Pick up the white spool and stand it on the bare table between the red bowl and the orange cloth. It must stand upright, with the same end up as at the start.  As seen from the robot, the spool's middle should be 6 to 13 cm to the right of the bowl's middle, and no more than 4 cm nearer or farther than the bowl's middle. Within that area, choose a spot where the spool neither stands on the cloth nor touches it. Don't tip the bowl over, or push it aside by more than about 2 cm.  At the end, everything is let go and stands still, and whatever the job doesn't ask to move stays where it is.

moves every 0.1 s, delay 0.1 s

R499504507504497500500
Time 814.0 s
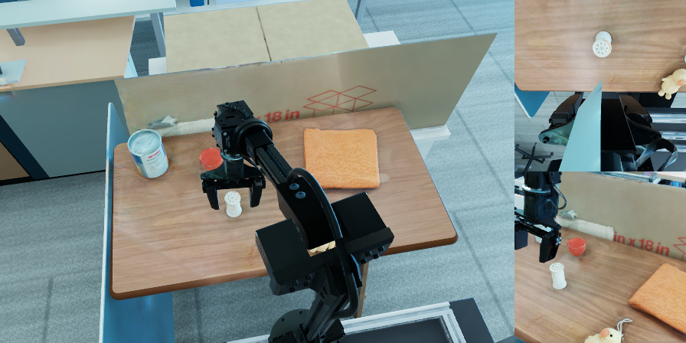C556 R491645331497597474401493488050

R499507512507495500500
R499516518510493499500
R498522521512492499500
R499522515510492499500
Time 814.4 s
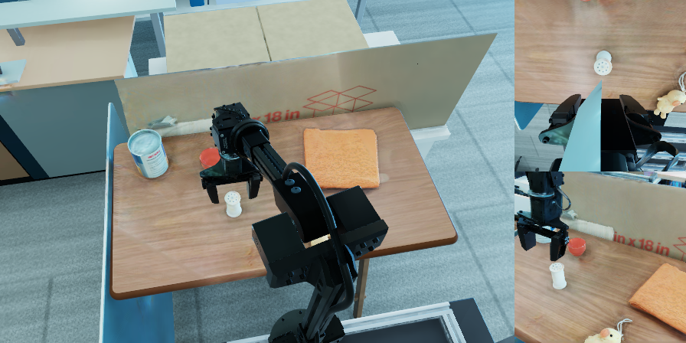C556 R489649338497599487403495478050

R500518510510492499500
R502514505506496498500
R502510501502498499500
R502506499
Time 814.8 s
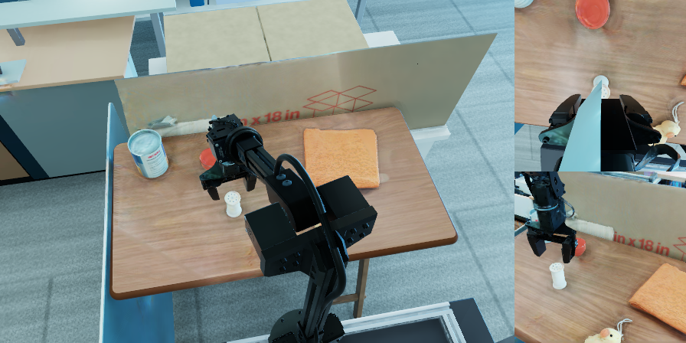C556 R488655343498600501405499468050

R503503497
R503502497
R503502497
R503501497
R503501497
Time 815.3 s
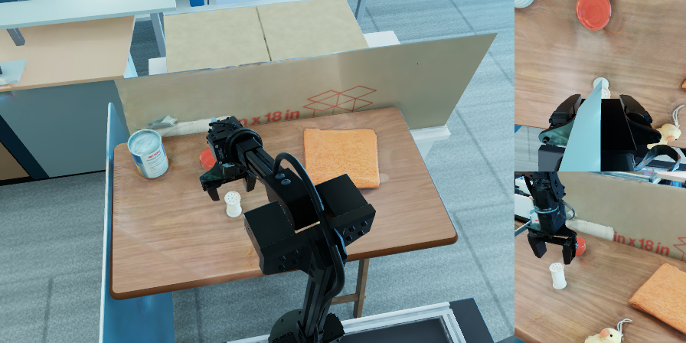C556 R488656343498600502406499467050

R502501498
hold
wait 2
R500505500
R499511501
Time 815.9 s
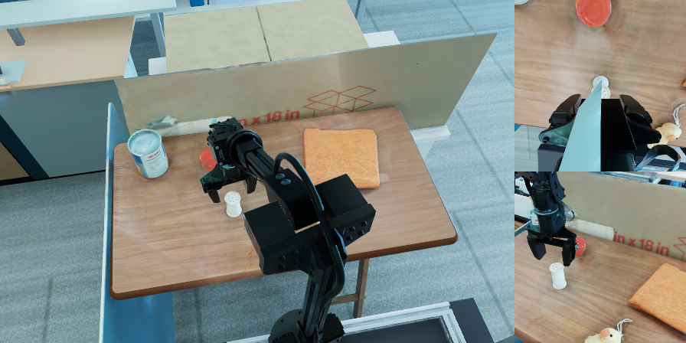C556 R489656343499600501406499467050

R498517502
R499522502
R500520501
R500517501
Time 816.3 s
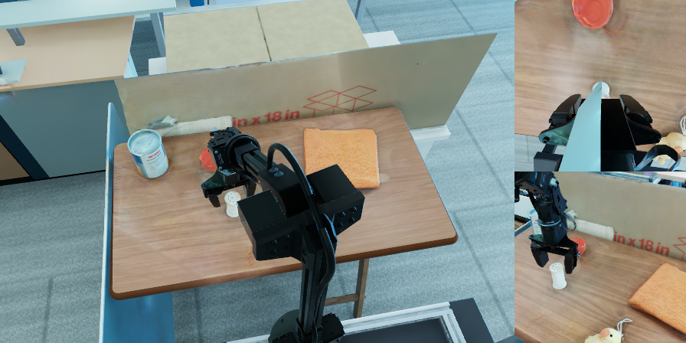C556 R488662344498600502406499467050

R499511500
R499507500
R500504501500501500460
R500502501500501500460
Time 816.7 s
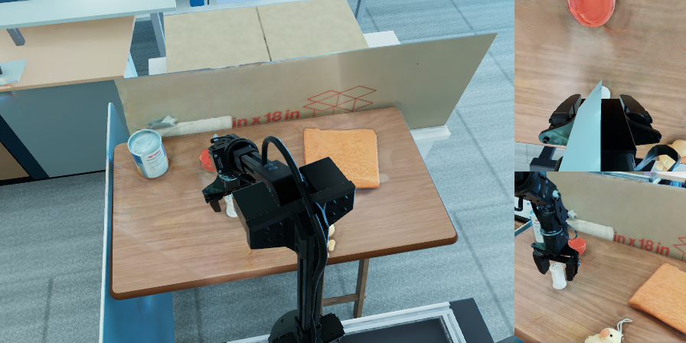C556 R488667344499600501406499467043

R500501500500500500465
R500501500500500500473
R499500501500500500473
R500500500500500500473
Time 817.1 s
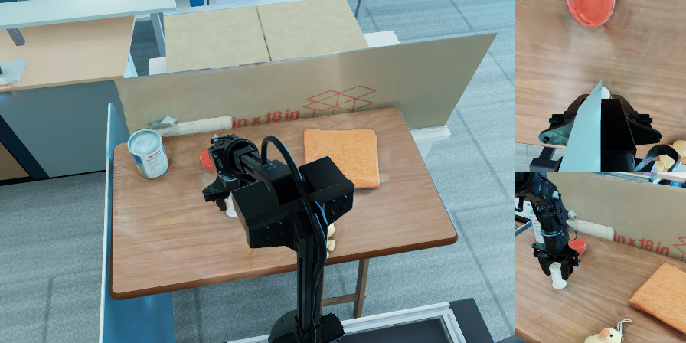C556 R488667344499600501406499467028

R500493500
R500484500
R501475497
R501467494
R500477498
R500490501
